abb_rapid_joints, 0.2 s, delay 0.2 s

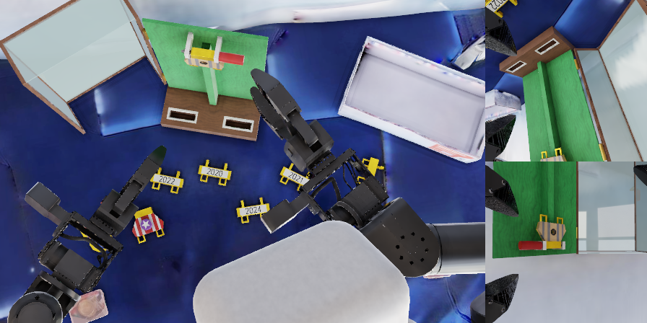R joints -27 -53 80 -140 60 53 1, 431 -26 319, 87 49 0, 0 0 100, 79. L joints 34 28 11 -126 99 34 8, 368 156 165, 74 -58 -35, 9 -43 90, 81. Camera 151 33 1132, 18 -3 -98, -15 -99 0
T_ROB_R: MoveAbsJ [-27.2,-52.6,80.5,-139.8,60.3,53.0,0.8], vmax, fine, tool0;
T_ROB_R: g_MoveTo 79.4;
T_ROB_L: MoveAbsJ [34.4,28.1,11.2,-125.8,99.3,33.5,8.3], vmax, fine, tool0;
T_ROB_L: g_MoveTo 81.2;

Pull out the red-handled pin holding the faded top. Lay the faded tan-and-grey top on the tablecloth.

T_ROB_R: g_MoveTo 79.9;
T_ROB_L: MoveAbsJ [34.1,20.3,2.0,-128.0,58.6,15.8,-11.5], vmax, fine, tool0;
T_ROB_L: g_MoveTo 81.1;
